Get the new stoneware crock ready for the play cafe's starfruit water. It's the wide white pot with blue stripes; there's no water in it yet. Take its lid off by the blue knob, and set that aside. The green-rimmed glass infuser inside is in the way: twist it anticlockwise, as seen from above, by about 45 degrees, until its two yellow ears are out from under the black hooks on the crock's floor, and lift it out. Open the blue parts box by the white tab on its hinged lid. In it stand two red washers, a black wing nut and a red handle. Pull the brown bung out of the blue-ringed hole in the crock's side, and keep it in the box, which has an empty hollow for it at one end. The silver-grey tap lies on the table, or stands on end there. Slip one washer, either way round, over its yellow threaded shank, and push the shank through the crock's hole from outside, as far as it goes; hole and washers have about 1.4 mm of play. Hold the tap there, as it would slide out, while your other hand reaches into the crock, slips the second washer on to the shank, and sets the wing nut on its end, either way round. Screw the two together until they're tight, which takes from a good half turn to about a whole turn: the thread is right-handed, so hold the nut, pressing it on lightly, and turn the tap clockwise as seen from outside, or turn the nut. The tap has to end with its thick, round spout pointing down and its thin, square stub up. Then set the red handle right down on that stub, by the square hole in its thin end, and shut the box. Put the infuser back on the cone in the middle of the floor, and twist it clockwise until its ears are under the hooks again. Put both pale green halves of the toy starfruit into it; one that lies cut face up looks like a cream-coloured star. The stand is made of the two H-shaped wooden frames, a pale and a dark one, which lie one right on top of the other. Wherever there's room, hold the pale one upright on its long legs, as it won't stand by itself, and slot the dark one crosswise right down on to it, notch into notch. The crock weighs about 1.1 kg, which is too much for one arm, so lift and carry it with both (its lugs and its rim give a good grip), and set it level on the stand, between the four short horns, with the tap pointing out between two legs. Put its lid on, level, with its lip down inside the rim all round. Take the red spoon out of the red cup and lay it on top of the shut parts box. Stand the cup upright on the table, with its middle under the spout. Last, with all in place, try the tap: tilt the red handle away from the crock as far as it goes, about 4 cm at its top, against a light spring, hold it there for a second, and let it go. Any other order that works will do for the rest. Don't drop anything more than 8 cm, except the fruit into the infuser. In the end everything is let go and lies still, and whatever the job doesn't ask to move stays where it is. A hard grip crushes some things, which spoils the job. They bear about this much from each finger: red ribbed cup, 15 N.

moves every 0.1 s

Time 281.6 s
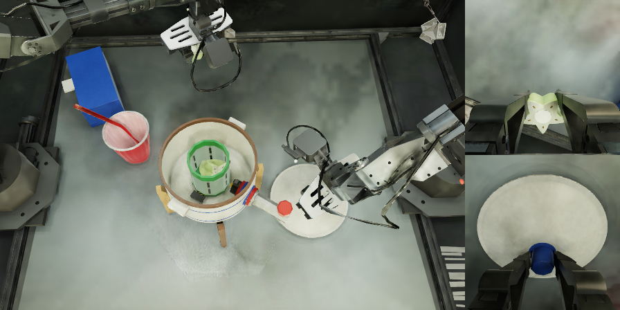C564 R536686323477593529420498440025 L475672397493600502586505551027

L504440461506513502490
L505439461506513500490
L504439462507513500490
L504439462507513499490
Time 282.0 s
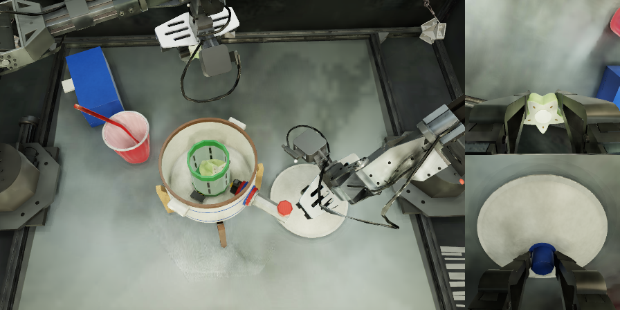C564 R536686323477593529420498440025 L477654383490599510593506538027

L503439461507512498490
L503442461507512497490
L503446460507512497490
L503460459506512497490
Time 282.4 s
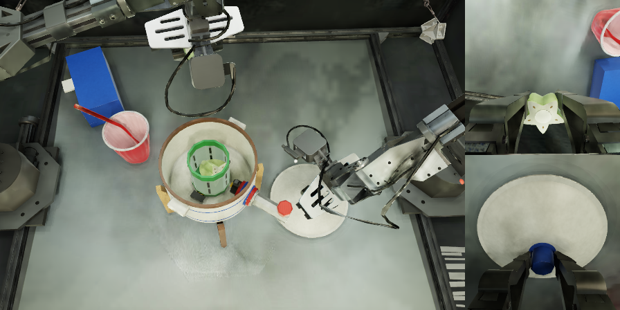C564 R536686323477593529420498440025 L480637369492598519597504524027

L503473460506512498490
L503481465506511498490
L502489465506511499490
L502495464506511499490
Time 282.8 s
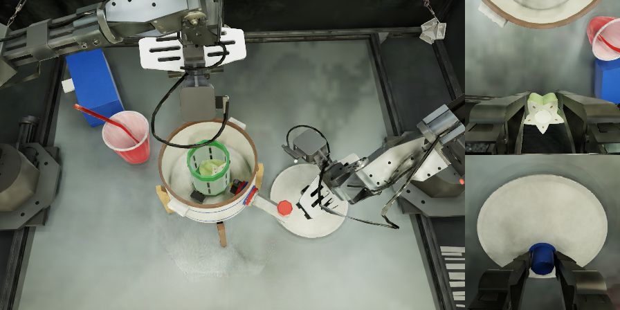C564 R536686323477593529420498440025 L482632356495596526599502510027

L502500462506512500490
L502500473504508499490
L502499474504508498490
L502500472505508498490
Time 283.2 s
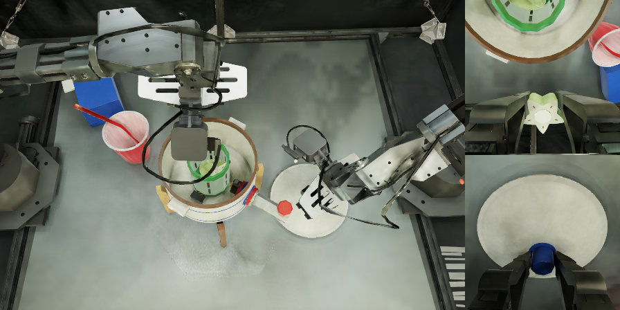C564 R536686323477593529420498440025 L484633345498595532600502499027

L502501464506511498490
L501500472504508498490
L502501473504508498490
L502501475505508497490
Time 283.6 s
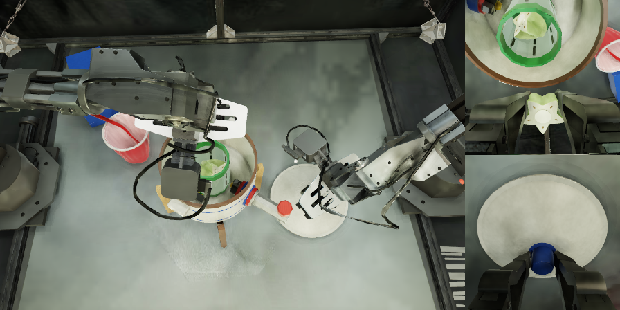C564 R536686323477593529420498440025 L485635334503593537599502487027

L502502472505509497490
L502501474504508498490
L501502482503505498490
L502504488503504498490
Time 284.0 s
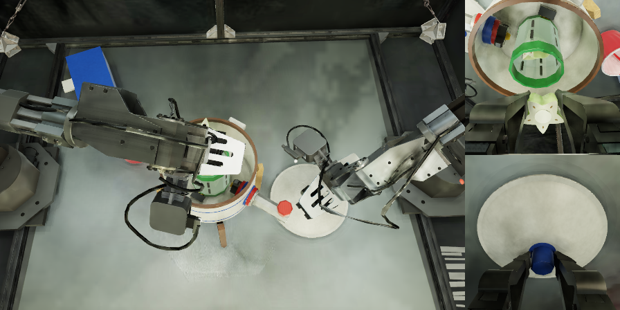C564 R536686323477593529420498440025 L487636325508591540598501478027

L502506491503503498490
L502505492502503499490
L502504493501502499490
L501503494501502499490
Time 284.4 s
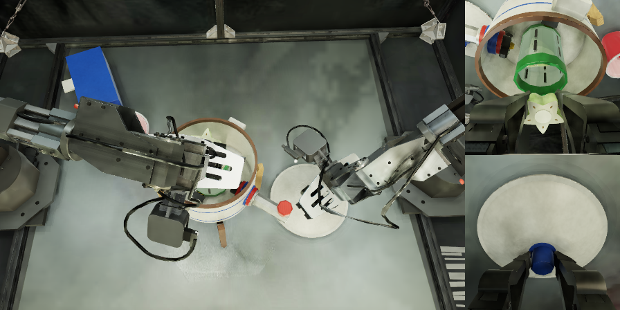C564 R536686323477593529420498440025 L487638322511590541597500474027

L501506496
L501507497
L501507499501500500490
L501504500
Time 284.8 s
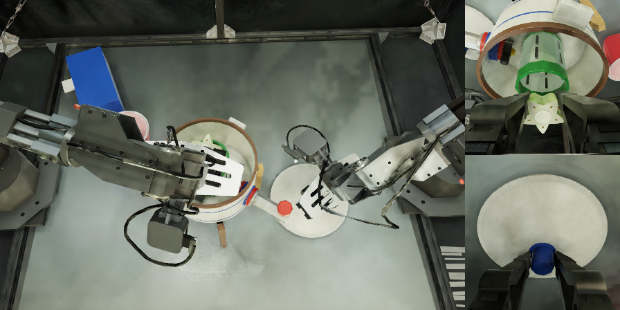C564 R536686323477593529420498440025 L487639320511590541596500473027

L501503501
L501502500
L501502501
L501502500
L502502501
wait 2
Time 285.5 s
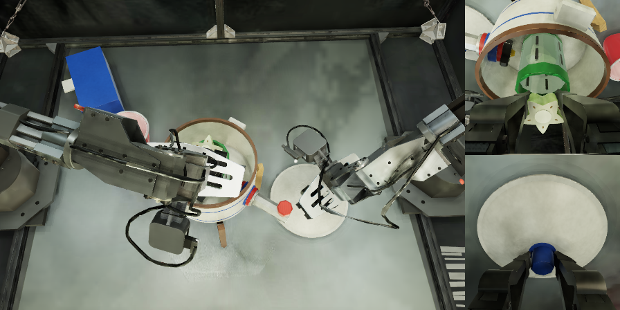C564 R536686323477593529420498440025 L488640320511590542596501474027

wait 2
L500500501
hold
L500502501
L500504500
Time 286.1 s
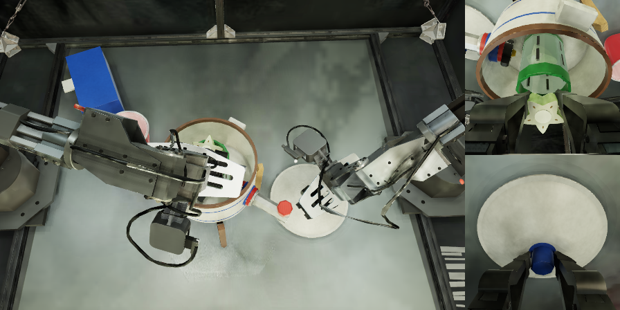C564 R536686323477593529420498440025 L488641320511590542596500473027

L499504501
L499503501
L499502501
hold
